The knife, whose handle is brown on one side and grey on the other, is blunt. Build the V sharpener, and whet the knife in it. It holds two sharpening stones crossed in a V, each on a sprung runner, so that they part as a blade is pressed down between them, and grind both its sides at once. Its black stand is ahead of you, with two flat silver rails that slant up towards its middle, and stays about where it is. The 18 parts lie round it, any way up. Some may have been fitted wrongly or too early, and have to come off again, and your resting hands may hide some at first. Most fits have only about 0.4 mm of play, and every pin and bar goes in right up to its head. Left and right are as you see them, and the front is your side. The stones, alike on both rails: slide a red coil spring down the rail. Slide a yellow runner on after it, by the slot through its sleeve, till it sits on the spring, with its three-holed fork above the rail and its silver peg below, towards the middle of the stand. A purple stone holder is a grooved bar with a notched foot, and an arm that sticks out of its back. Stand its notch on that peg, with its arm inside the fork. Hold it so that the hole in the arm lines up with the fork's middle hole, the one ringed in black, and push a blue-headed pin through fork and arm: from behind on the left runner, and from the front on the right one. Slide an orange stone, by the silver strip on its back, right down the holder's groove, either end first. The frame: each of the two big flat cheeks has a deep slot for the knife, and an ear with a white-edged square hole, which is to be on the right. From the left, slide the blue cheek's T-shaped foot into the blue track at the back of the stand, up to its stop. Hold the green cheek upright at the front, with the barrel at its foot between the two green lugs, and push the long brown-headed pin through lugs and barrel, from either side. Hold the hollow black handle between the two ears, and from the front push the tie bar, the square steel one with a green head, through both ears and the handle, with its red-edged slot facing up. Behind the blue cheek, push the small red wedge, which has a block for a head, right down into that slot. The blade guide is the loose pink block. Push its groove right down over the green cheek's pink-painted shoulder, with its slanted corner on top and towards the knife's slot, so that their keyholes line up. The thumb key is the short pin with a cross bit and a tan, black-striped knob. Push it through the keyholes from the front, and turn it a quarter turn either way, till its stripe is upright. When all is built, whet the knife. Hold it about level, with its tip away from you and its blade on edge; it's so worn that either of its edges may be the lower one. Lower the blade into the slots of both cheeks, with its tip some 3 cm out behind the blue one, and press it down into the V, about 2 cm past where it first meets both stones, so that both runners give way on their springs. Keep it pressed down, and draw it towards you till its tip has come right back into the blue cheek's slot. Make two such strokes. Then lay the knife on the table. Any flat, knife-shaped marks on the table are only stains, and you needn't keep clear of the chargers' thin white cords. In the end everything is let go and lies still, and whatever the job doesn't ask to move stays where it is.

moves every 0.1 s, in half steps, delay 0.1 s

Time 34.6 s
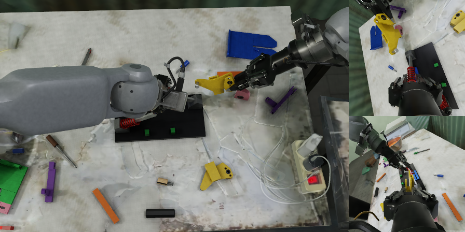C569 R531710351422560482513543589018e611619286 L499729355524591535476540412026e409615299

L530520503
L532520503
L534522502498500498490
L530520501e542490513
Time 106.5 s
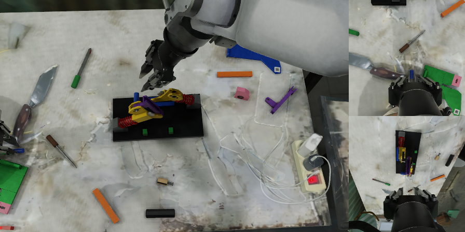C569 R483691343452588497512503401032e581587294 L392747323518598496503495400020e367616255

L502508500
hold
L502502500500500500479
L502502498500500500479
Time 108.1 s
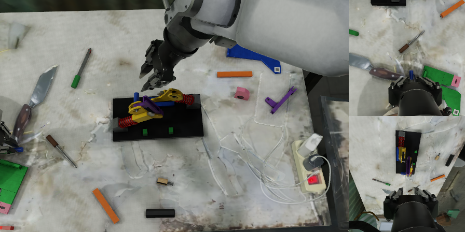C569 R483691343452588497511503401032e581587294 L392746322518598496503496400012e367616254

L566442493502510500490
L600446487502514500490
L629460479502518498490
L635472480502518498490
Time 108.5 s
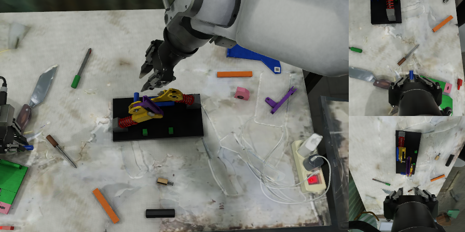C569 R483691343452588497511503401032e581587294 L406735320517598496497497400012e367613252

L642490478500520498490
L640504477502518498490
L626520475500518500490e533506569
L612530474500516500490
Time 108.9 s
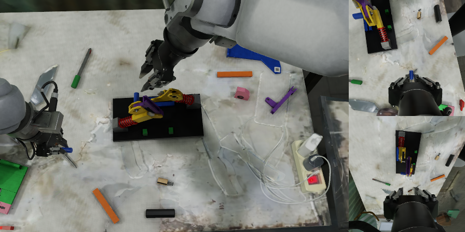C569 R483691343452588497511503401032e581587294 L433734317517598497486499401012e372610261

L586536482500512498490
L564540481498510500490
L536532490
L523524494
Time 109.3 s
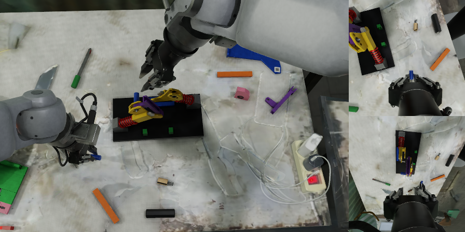C569 R483691343452588497511503401032e581587294 L449740314517598495478499402012e378613272

L508514499
L502506500e509492508
Le507490505
hold
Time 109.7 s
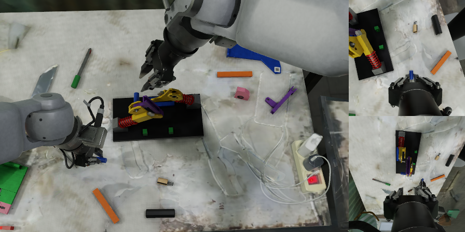C569 R483691343452588497511503401032e581587294 L451743314517598495478499402012e380614275

hold
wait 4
L500510500500502498490
L500520500500504498490
L497526495
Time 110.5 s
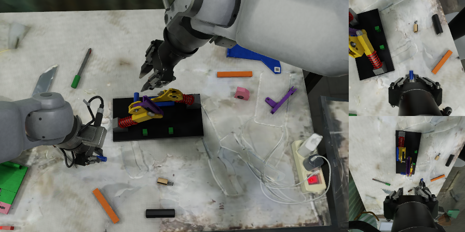C569 R483691343452588497511503401032e581587294 L451744314518598495477500403012e380614275

L499526496
L498520498
L498518498
L500510498500502500515e509496510
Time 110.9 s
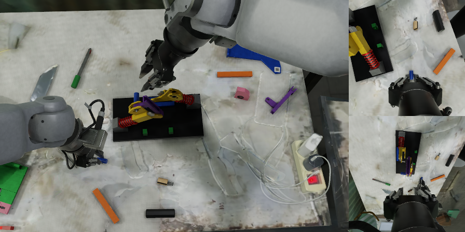C569 R483691343452588497511503401032e581587294 L451748314518598495476500403012e381615277

L501506496500502500515e507492507
L498500498500500500513
hold
hold
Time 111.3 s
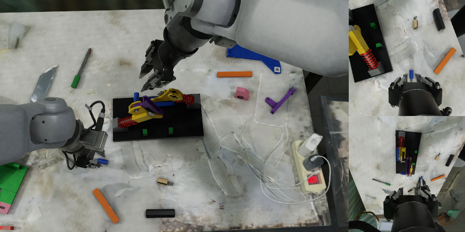C569 R483691343452588497511503401032e581587294 L451749314518598495476500403025e382615278

hold
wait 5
R508504501498506498500
R514506500497512495500
R533514499493524491500
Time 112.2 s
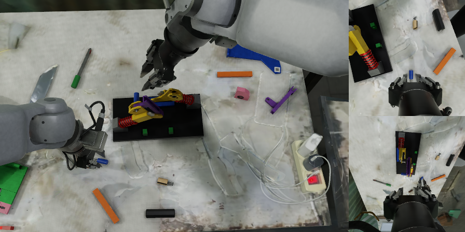C569 R484691344453588498508503400032e582587294 L451749314518598495476500403026e382615278

R545522500490534486500
R565530501489548482500
R575534503487554482500
R583536500489556482500e510478479
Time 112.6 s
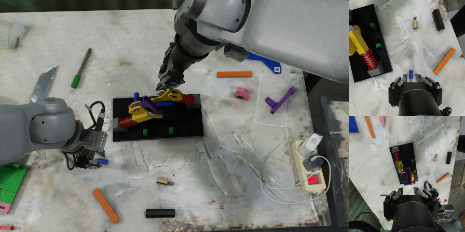C569 R494696345463593505479497402032e584585292 L451749314518598495476500403026e382615278

R585538500491558482500e501472480
R589538501493558481500
R589538501495560483500
R587538501498560486500
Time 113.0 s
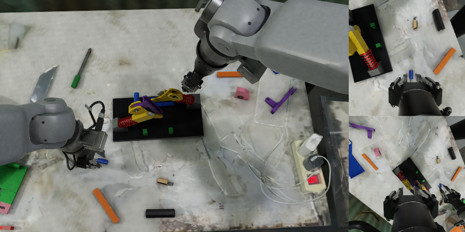C569 R512703347478597513438497422032e586582288 L451749314518598495476500403026e382615278

R587540499500558488500e478464484
R587540499500558490500e470462487
R595538504502558486500
R592542506506558489500
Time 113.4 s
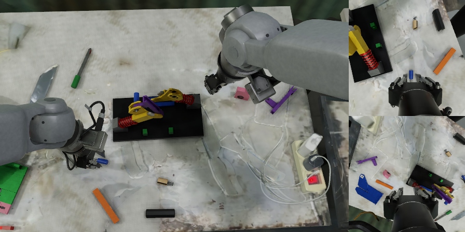C569 R529711348493598520410503456032e584578286 L451749314518598495476500403026e382615278

R587542503508558491500
R587544501510558491500
R587548501511558494500
R587550499513558496500e536542512
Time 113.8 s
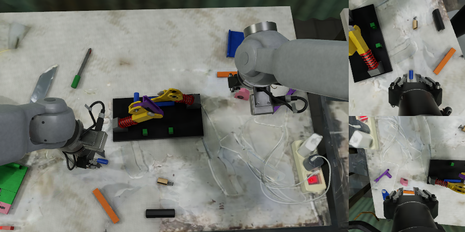C569 R547719351509596528401510499032e585579287 L451749314518598495476500403026e382615278

R589550501515556496500e542550513
R583554502516556499500
R580556506517554497500
R576554505516548499500
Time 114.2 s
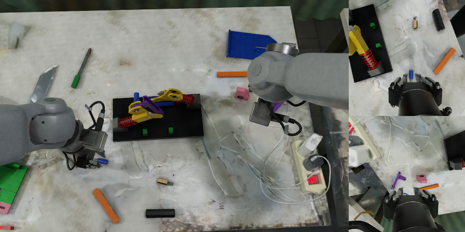C569 R564728353524591533409509541032e591587289 L451749314518598495476500403026e382615278

R570550508518544499500e530558513
R558544508516536501500e529556511
R541542507512526502500
R525528508508516501500
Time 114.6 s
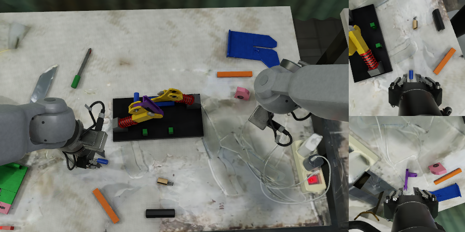C569 R578737356535587535425503566032e595597292 L451749314518598495476500403026e382615278

R515520505504510501500
R504508503
R500504500
hold
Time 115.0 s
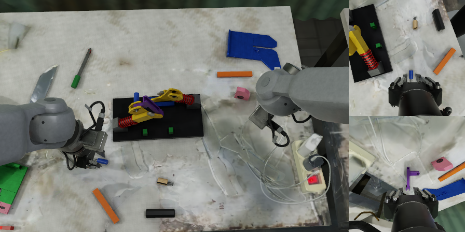C569 R581740357537586536430501571032e596601293 L451749314518598495476500403026e382615278

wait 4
R502510502
R507520507
R514534513500502498500
R515542517
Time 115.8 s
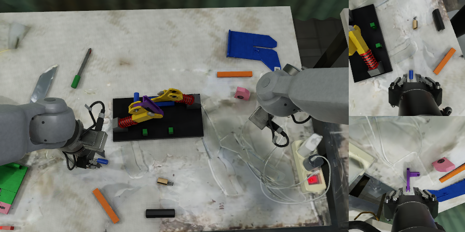C569 R582744358537586536430500571032e596603294 L451749314518598495476500403026e382615278

R513538516
R513530516
R508518514e506522501
R507512509e508516499
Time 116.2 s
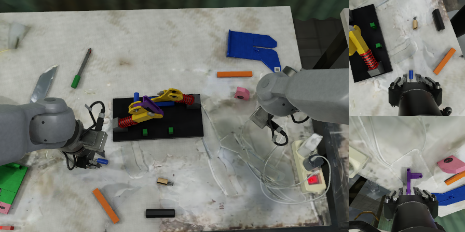C569 R584751361537586536430501572032e595608296 L451749314518598495476500403026e382615278

R504506503500500500469
R502502500500500500469
R502502498500500500479
R502502498500500500492
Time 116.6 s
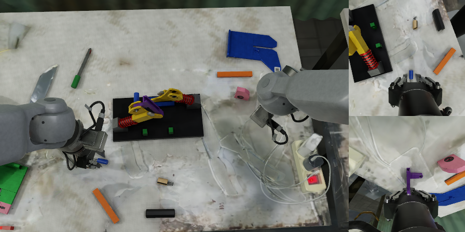C569 R585751362537586536430500572009e596610296 L451749314518598495476500403026e382615278

R500502498500500500492
R500502498500500500492
R500500498
R501500496
R501502496
R500502498
hold
R500488498 L498488502
R500474498 L496476501
R491456494499504506492 L497456506502504500508
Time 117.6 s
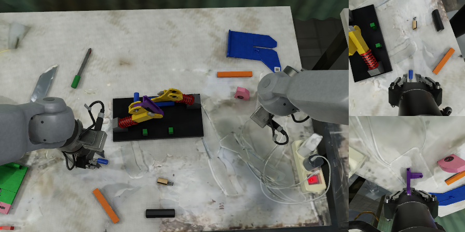C569 R585750361537586536431500572009e597609295 L450747314518598495476499403026e381614277

R479446490500508514492 L499444506504506499508
R453442480499518530492 L518430513511518496505
R432444468497526540492 L534422514515530492500
R419450464494530546492e567508440 L552414515522540492500
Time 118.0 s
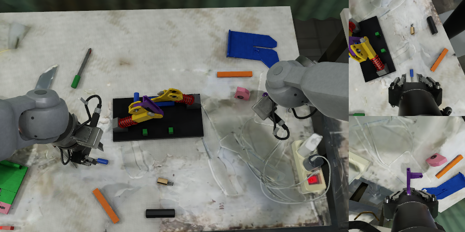C569 R578740358527591532440491579009e604604288 L452736315520598497467504406033e379608272

R411458461492532547492e562524446 L562412519526544490500
R409466460490534547492 L570414518528548491500
R408472458486534544492 L572420518530548493500
R408474456482534544492 L576424519529548495500
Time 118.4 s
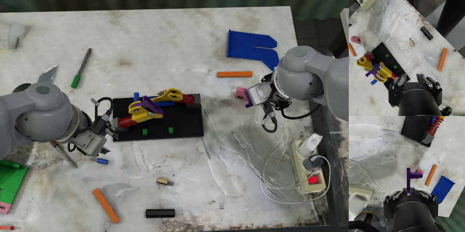C569 R559732350501598522467480592009e615608278 L464719319527596508440523424033e379601269

R408476456480534543492 L580426520531548495500
R410480456477534541492 L581430522533548497500
R410482458475534540492 L584436520535546500500
R412484459471534540492e513542494 L587442523535546500500
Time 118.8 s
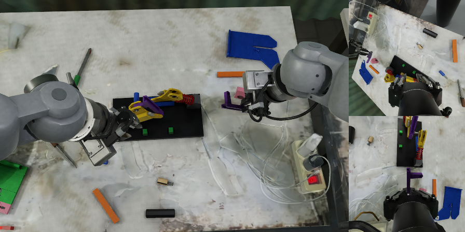C569 R539726341474596509497490599009e619613275 L480705323533592519419538455033e383595270

R414484459467534537492e509542497 L588446521534548502500
R421486464468530533492 L581458522534542504500
R428488468471526529492 L578468521532538503500e539490533
R446492474474520522492 L564486519526530502500e535498532
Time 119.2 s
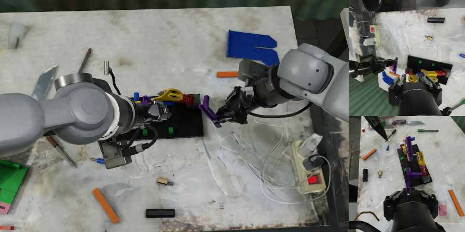C569 R521722333450587497520515597009e621621274 L497695328539587530410543493033e390590275

R457494480477516518492 L554496517520522501500
R471494489484512511492 L536502514512514502500
R485498493489506506492e492486511 L525504510508510501500
R492498499e492482509 L511502508
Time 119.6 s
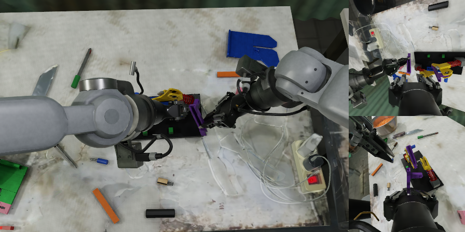C569 R513720329440579490528532590009e620624275 L506694331543584534410541512033e396589280

L504502503
hold
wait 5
L505508505
L511518508
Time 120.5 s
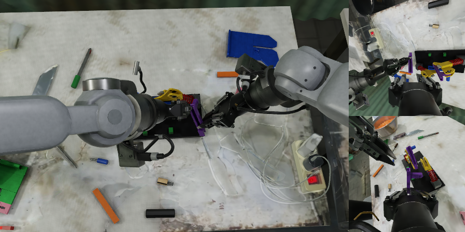C569 R512720329439579489528534590009e619622277 L507695332543583535410541513033e398590281

L516532513499500504500
L519542517
L519538517
L516534515
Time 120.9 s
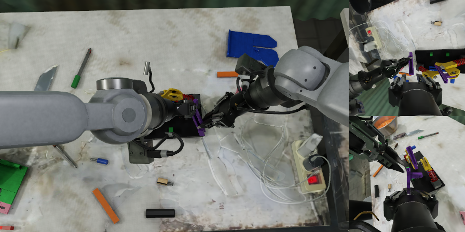C569 R512720329439579489528534590009e619622277 L511701334542584535409540514033e403592286

L510522510
L505516505
L504506503500502500467
L502502500500502500467
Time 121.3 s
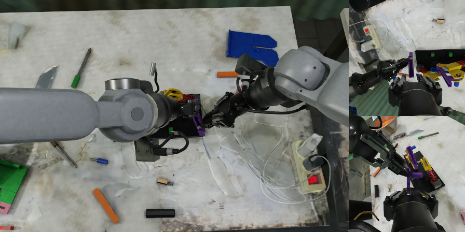C569 R512720329439579489528534590009e619622277 L513705336542584535409540514027e406594290

L500500502500500500478
L500500500500500500483
L500500500500500500483
L500500500500500500483
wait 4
R500500500500500500514
R500500500500500500514
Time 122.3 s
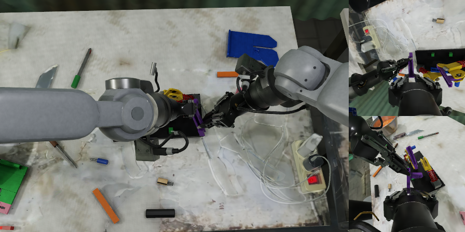C569 R513720329439579489528534590010e619622277 L513705336542584534409540514018e406594290

R500500500500500500512
hold
hold
hold
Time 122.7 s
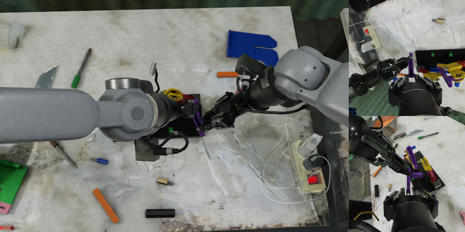C569 R513720329439579489528534590022e620622276 L513705336542584534409540514018e406594290

hold
R508488499
R516478501
R530464505
R536454504
R530462505e510470477
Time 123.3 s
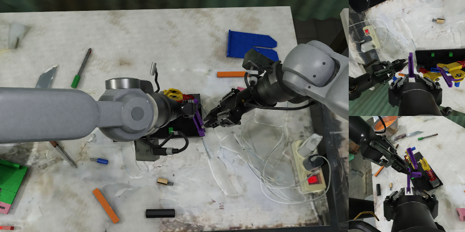C569 R516715330439579489527534590022e621620274 L513705336542584534409540514018e406594290

R520476503e504470487
R510490500
R502496500
hold
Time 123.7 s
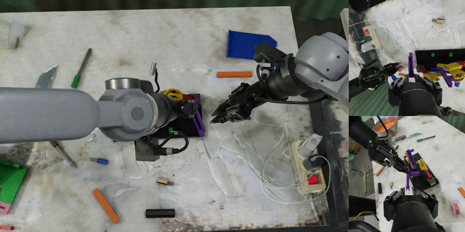C569 R520710330439579489527533590022e622616271 L513705336542584534409540514018e406594290

hold
L498486502500504502490
L495474503502508502490
L488446512507520507490
Re494480501 L481428515508532512490
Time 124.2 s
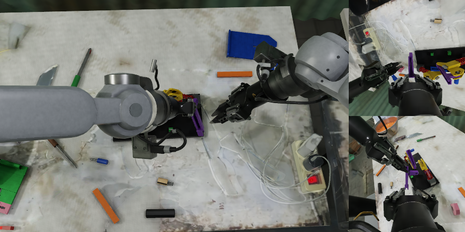C569 R520710330439579489528534590022e622616271 L512702336542585532409538519018e405592288

Re493474503 L471412528514546515490
R504500503 L462408534517556517490
L455418537517560519490
L453426539517564517490
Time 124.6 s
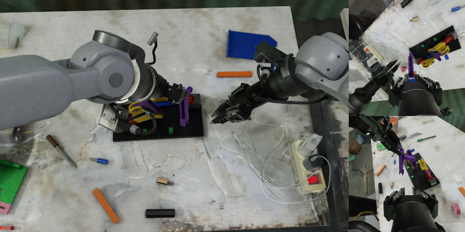C569 R520710330439579489527534590022e621613272 L506687338542588523420524555018e401585280

Re493478503 L451442540518568515490
Re491474505 L451456538516570513490e505486493
L450480532516570513490e520478499
L446494533516572513490
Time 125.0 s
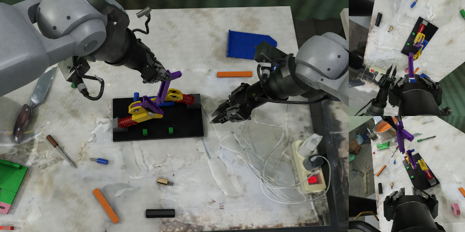C569 R520710330439579489527534590022e620610273 L498677344542590513456508589018e399584278

L453516526510556510490
Re491480503 L468528521507538505490e526492515
Re489476504 L482532509504524503490e522494512
L485526508502512502490
